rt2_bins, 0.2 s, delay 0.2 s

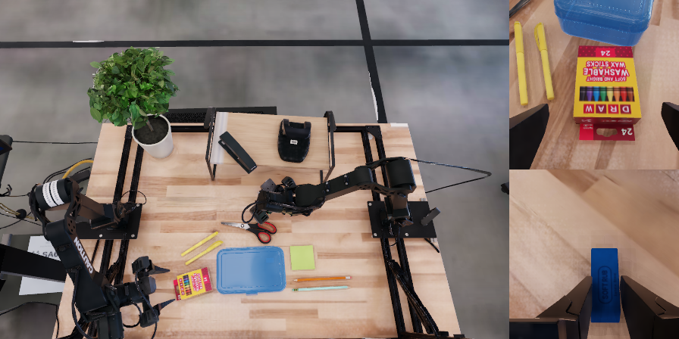R 79 -35 34, 45 42 -79, 68 -73 0, 18. L -214 256 85, 22 -71 -67, -96 -29 0, 79. Camera -291 14 1051, 42 -1 -91, -1 -100 1

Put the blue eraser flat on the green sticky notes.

0 119 123 128 128 128 137 250 128 128 128 128 128 128 0
